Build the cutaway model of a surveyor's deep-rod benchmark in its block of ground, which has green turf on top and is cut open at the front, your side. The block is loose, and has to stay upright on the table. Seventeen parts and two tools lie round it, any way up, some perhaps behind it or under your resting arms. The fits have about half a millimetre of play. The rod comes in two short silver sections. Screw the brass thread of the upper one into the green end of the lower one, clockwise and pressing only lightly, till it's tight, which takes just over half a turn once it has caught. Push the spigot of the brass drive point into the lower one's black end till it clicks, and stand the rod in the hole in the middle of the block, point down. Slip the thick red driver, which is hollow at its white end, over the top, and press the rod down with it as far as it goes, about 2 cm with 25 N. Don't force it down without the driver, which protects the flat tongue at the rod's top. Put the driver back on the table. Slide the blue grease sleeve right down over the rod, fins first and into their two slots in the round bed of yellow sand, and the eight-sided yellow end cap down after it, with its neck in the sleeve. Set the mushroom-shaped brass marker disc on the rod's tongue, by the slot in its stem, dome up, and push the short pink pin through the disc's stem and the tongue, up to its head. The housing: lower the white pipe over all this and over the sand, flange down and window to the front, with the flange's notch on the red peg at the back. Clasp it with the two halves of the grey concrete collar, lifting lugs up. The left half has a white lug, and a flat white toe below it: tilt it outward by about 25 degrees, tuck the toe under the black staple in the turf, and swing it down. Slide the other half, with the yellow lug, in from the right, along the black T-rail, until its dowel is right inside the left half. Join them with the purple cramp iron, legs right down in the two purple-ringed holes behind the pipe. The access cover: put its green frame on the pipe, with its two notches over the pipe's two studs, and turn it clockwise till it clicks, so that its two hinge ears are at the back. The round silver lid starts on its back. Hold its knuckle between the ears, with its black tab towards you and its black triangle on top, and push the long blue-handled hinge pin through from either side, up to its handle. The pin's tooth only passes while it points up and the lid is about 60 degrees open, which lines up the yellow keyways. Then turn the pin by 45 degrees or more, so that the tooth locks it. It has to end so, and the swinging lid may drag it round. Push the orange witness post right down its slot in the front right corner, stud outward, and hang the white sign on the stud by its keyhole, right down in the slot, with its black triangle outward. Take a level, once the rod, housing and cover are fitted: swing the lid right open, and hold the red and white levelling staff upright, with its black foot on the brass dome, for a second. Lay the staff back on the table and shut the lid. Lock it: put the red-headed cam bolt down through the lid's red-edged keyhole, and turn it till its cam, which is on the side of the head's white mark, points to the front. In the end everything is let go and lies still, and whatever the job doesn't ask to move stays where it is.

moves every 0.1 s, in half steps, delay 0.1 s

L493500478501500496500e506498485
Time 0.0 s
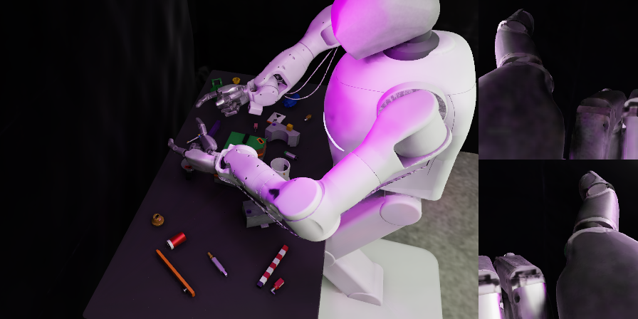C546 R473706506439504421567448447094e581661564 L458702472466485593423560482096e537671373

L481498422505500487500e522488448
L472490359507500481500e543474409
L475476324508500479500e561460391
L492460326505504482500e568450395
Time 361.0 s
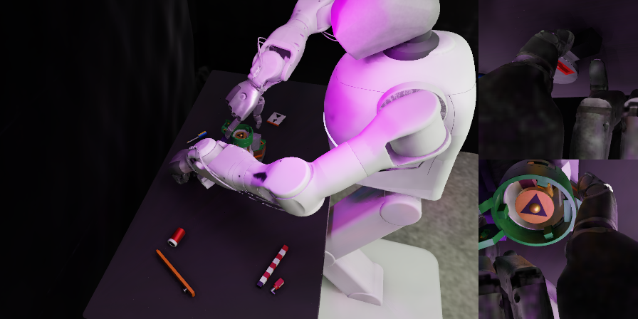C546 R500702477490597522591500540090e562642554 L454745464501598520400500507028e531672390

L500510504
L501506503500500500491
L500506500500500500491
L500506500502500501493
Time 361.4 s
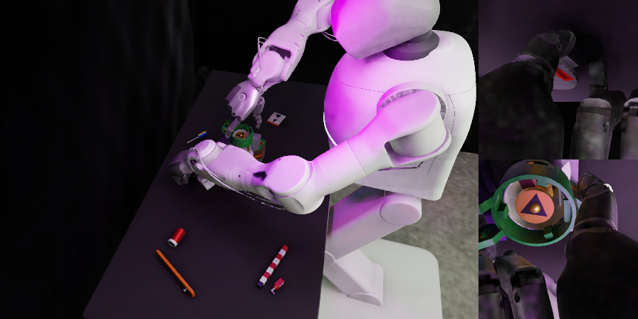C546 R500702477490597522591500540090e562642554 L454746465501598520400500507023e531673392

L500504500
L500502500500500500482
L500502500500500500484
L500500500500500500488
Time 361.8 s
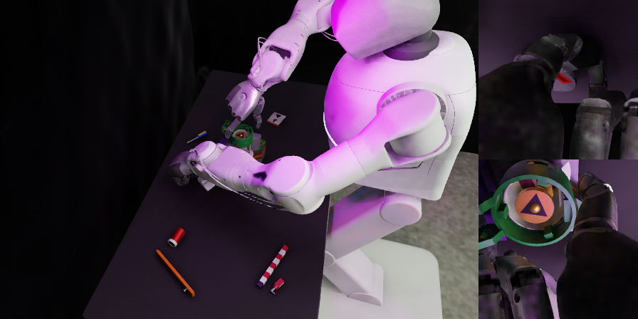C546 R500702477490597522591500540090e562642554 L454747465501598520400499507015e531673392

L500500500500500500488
L500500500500500500488
L500488500
L500476500
L498472499
L498472499
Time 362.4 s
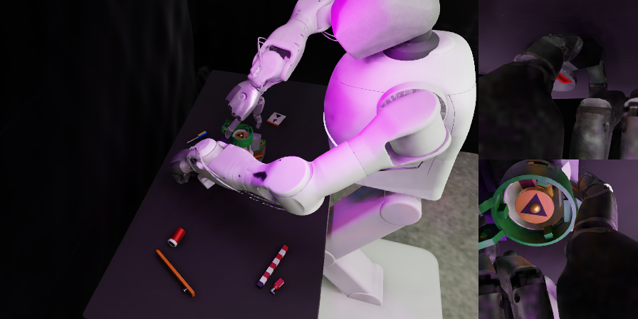C546 R500702477490597522591500540090e562642554 L454744465501598520400499508015e531672391

L499480497
L499492497
hold
hold
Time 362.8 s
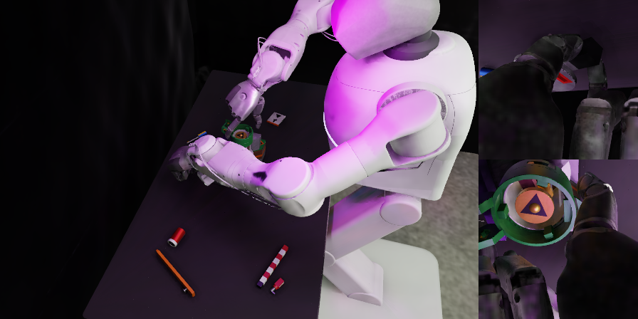C546 R500702477490597522591500540090e562642554 L454741465501598520400499508015e531671389

hold
R501488498
R502476494
R502472494
R501480496
R501492498
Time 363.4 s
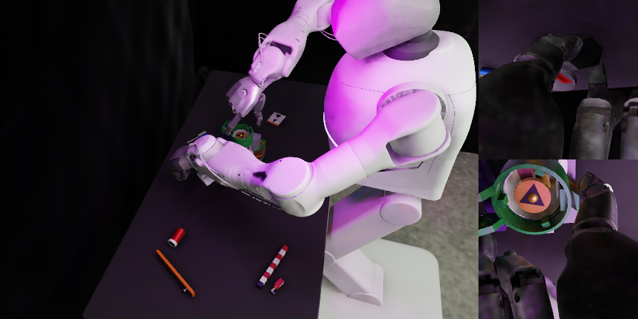C546 R500697476491597522591500540090e561641554 L454741465501598520400499508015e531671389

hold
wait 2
R503498510496502494500e507500509
R514492531484508481500e527498530
R528476556468516466500e552498554
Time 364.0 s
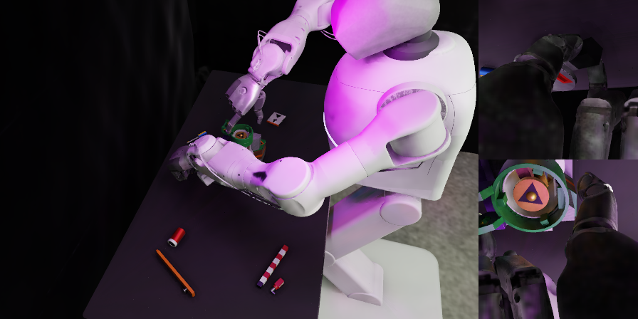C546 R501696478495598519592497539090e564640556 L454741465501598520400499508015e531671389

R539450573452522458500e578496570
R545422579438524459500e598494574
R544392581429522467500e610490570
R540372580429520477500e612488555
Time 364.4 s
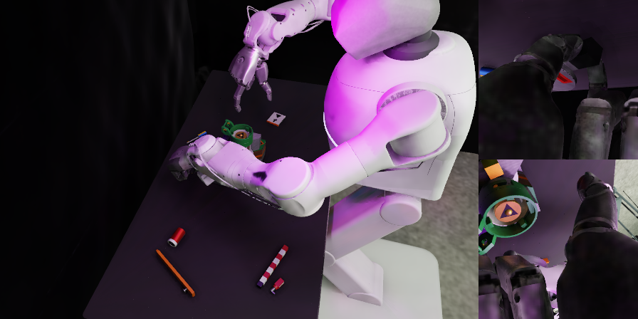C546 R511683492524594478594483530090e580639569 L454741465501598520400499508015e531671389

R534368573436518488500e602486541
R528388562450512496500e582488527
R518430541470508499500e551492513
R509474516489504500500e519496505
